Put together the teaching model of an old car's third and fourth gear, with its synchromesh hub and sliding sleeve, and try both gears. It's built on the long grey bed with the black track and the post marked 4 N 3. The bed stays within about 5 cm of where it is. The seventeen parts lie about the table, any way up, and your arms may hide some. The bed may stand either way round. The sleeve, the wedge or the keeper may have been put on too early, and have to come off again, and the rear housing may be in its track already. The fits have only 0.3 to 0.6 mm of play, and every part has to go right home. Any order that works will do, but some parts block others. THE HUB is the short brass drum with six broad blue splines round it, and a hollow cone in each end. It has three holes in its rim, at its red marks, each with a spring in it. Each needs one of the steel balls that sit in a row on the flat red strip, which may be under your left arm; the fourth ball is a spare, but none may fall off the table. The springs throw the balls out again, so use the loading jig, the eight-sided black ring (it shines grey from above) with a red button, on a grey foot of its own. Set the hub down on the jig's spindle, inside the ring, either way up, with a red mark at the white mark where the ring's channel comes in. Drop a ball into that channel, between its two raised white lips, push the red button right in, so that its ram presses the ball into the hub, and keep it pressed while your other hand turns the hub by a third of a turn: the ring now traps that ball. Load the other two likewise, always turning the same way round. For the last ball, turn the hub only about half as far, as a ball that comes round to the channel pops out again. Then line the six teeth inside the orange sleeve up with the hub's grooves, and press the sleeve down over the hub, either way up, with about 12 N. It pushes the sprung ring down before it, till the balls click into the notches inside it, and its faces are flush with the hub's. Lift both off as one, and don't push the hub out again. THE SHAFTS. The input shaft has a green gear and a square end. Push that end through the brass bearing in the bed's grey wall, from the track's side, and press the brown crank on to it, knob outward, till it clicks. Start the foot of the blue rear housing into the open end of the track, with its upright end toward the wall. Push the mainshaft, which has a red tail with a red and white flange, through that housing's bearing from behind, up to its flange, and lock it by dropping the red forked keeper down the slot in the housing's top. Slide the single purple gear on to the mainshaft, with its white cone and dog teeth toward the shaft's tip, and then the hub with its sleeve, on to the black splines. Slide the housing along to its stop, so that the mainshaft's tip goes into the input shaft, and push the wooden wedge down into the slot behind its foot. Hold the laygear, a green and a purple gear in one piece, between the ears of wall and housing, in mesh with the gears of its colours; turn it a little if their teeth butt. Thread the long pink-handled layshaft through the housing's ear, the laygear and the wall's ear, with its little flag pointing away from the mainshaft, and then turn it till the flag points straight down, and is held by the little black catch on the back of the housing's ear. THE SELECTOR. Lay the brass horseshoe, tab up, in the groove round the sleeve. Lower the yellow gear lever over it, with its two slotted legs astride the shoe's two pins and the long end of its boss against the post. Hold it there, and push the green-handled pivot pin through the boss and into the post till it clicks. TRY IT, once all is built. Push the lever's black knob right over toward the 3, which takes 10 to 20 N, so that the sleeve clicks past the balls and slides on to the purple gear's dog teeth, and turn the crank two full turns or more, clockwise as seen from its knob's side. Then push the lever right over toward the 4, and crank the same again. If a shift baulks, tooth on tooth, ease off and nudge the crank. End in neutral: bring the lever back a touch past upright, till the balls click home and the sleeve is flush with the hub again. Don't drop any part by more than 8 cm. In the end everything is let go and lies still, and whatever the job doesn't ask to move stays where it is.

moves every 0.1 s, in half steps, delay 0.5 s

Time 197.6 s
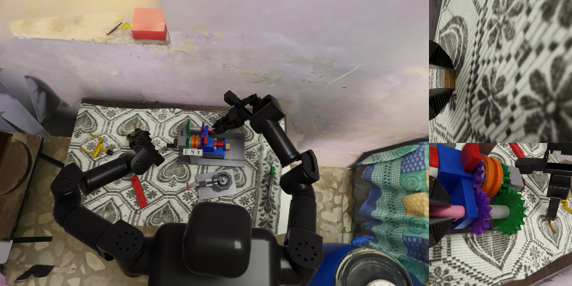C572 R503788362427564478503535593018e575734296 L405807363451572550427499431024e384722275

R571512462532486488500 L560380510504494460490
R571520447545480483500 L569388505503492456490
R568524440549476480500 L581402503500490451490
R560522442546474478500 L589410501497486447490
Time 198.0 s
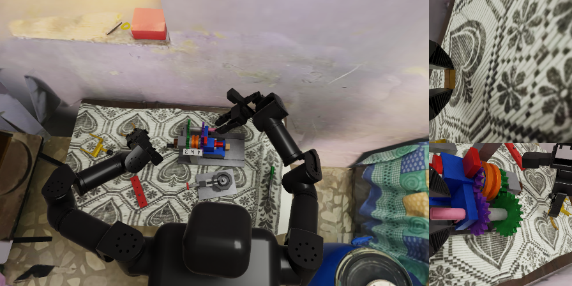C572 R507782363427565479502532595035e581733294 L408796360458578547429504429024e381717272

R559522446544474477500 L595422499493484446490
R558522451543474475500 L596434497491484447490
R556520451541472473500 L598448494487484448490e508512515
R556520451538470472500 L597456492485484448490e510518516
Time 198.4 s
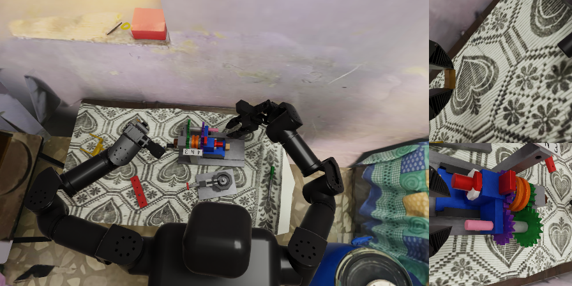C572 R520783355436576492491503600035e598735284 L422778358482589541438522424024e378711268

R556520453535470469500 L597470490479484450490
R555520455535470467500 L593476491478484452490
R553518456533468467505 L593484491474484453490
R554518454531468466505 L588490490470484454490
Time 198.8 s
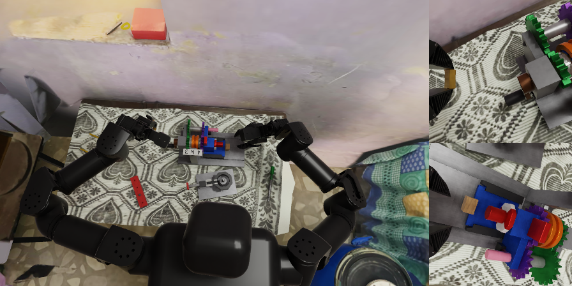C572 R531786345450586508470474592035e613732272 L441768354513594530459533415024e379709270

R557518455528470462500 L581494492471486458490
R556518453527470460500 L571498495472488462490
R558518451525470459500 L557502496471490468490
R559518448520470458500 L547504499474492471490
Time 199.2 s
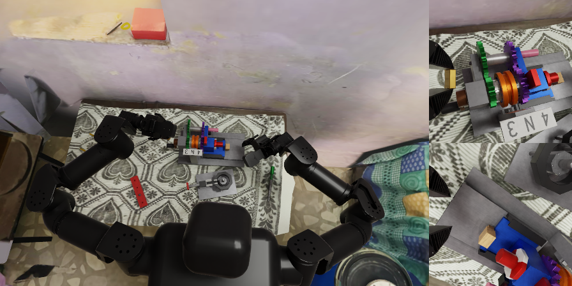C572 R541788337466591523443461572036e622727262 L462765350544588515480526406024e381713274

R563520445518470456500 L524500506488494484490e514528507
R567520444518470454500 L504496509e506516500
R570520441514472455500 L498490509
R571520439510476458500 L500490506
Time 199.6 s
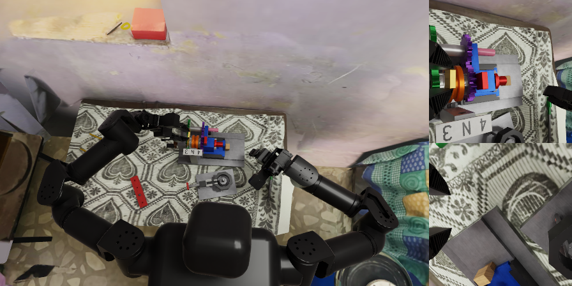C572 R552790329485592538419467548040e628721254 L477766346567574500492507400024e385719277

R546514462504488476500 L500492506
R517510484499498494500 L500490506
R508504500 L500494506
R511504501 L499496504
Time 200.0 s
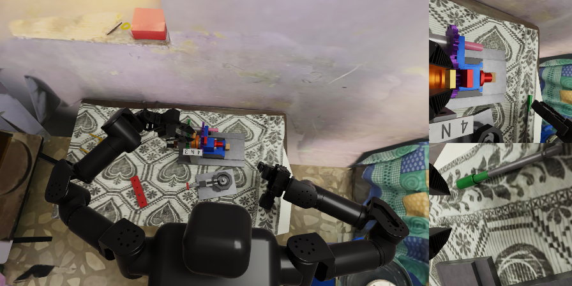C572 R564792319504587549404490525040e632717246 L480767346572570497495501400024e387723278

R511504501 L500496502
R511504501
R508502500
R506502500
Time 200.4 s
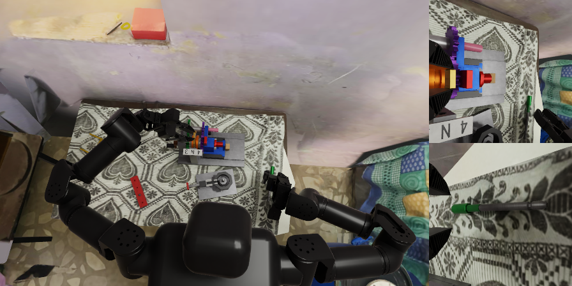C572 R568794314509585551402499519040e633714242 L480766346572570497495501400024e387723278

hold
hold
hold
hold
L500514498500502498490
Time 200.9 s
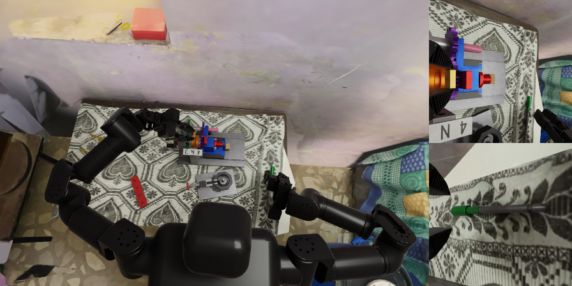C572 R569794314510585551402500519040e633714242 L480766347572570498495502400024e387723278

L497524497
L495524495
L499522496
L500520498498500499490
L499522496
L499520496
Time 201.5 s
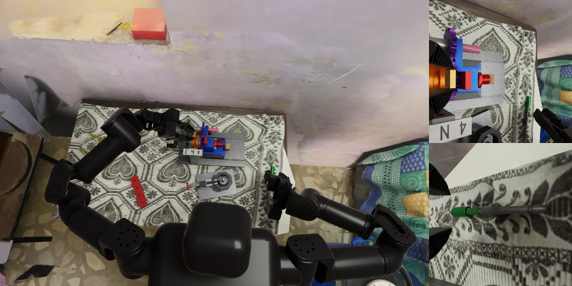C572 R569794314510585551402500519040e633714242 L480767347572569498494502400024e387723278

L499520496
L500514498
L500514498
L500514498
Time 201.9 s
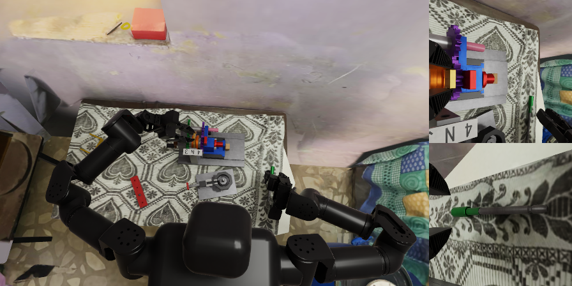C572 R569794314510585551402500519040e633714242 L480771346573569497495501400024e387724278

L500514498
L501508498
L501506498
L501504498
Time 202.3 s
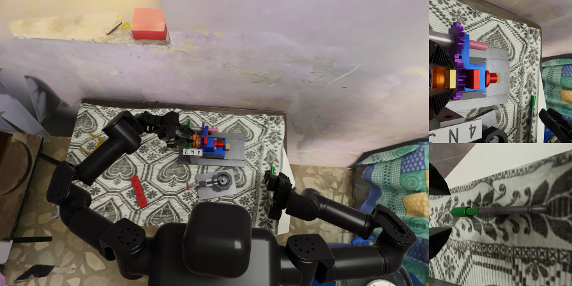C572 R569794314510585551402500519040e633714242 L480772346573568497495501400024e387725277

L500504498
L500504498
L500504498
hold
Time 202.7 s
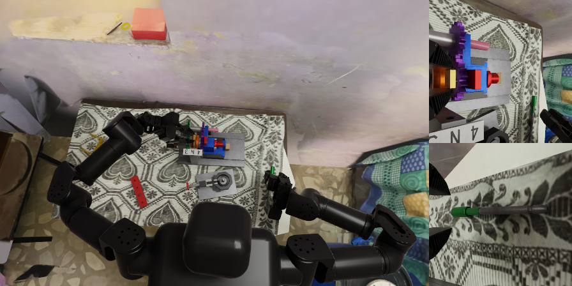C572 R569794314510585551402500519040e633714242 L480774346573569497495501400024e387725277

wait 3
L500508500
L500514500
L500512498
L500510500
L500512500
L500512500502500500490
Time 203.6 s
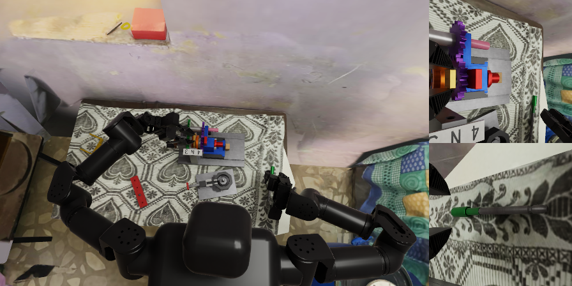C572 R569794314510585551402500519040e633714242 L480774346573569497495501400024e387725277

L500510500
L500512500
L500508500
L500506500
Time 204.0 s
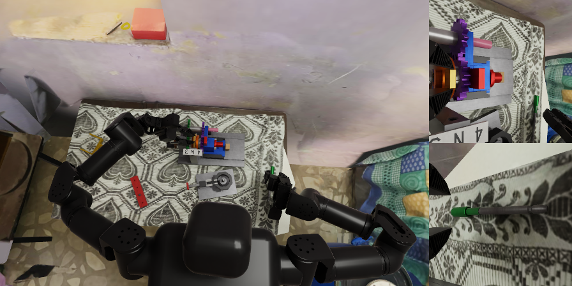C572 R569794314510585551402500519040e633714242 L480777346573569497494501400024e388726277

L500506498
L500504498
L500504500
L500506500
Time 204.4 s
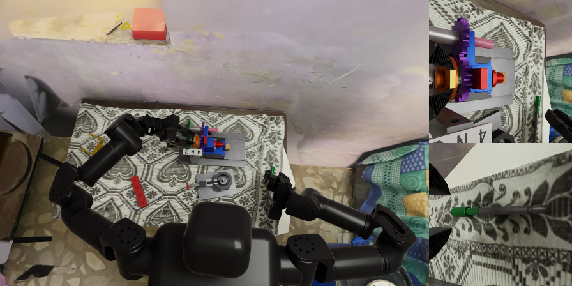C572 R569794314510585551402500519040e633714242 L480778346573568497494502400024e388727277

L500506498
L500504500
L500504500
L500504500
L500504500
L500504500
L500504500
L500502500500500500517
L500500500500500500517
L500500500500500500517
L498498500500500500509
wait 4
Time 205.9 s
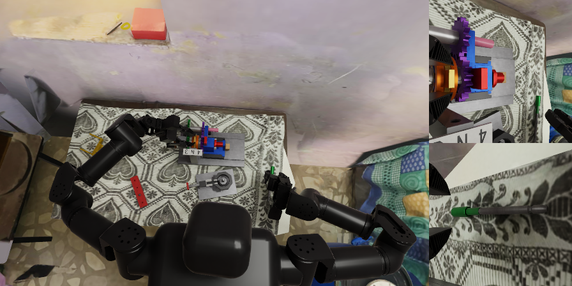C572 R569794314510585551402500519040e633714242 L480779346573568497494502400039e388727277

L488476501
L476454502
L451462504503500505500
L432488500507502511500
L406510496509504520500
L391520494511506528500
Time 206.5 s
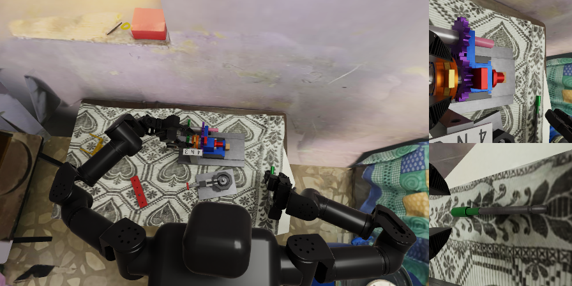C572 R569794314510585551402500519040e633714242 L480778346573568497494501400042e387726276

L387524493511508534500
L387524493511510534500
L389522494511510536500
L385524493512510538500
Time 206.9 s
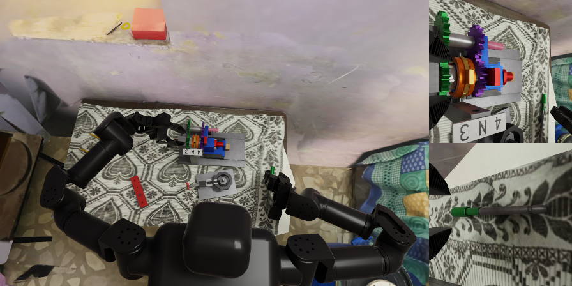C572 R569794314510585551402500519040e633714242 L466774346567574498492504400042e383721272

L387522493510512539496
L387524491508512539500
L385524493508510539500
L385524493508510539500
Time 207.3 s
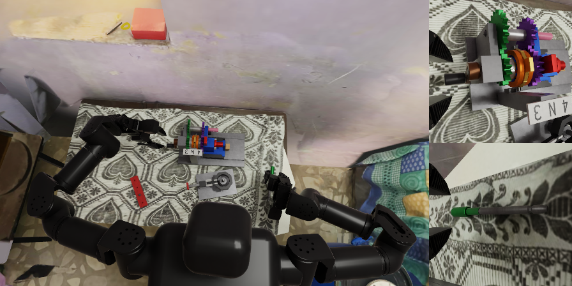C572 R569794314510585551402500519040e633714242 L441780345546589501484509402042e378715266

L385524493505512538500
L385524492503512536500
L384526490502508534500
L384526490502508533500
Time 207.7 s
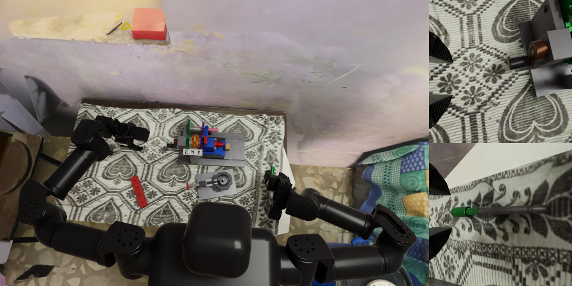C572 R569794314510585551402500519040e633714242 L418785343519598505473510404038e375712261

L397524491500506525500
L409522490499504519500
L449512494499502511500
L483506496
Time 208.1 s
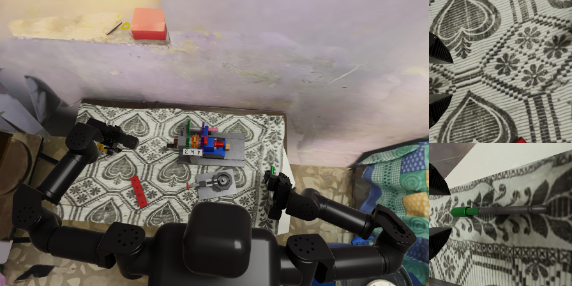C572 R569794314510585551402500519040e633714242 L394789343493599508463505407038e374710257

hold
hold
hold
hold
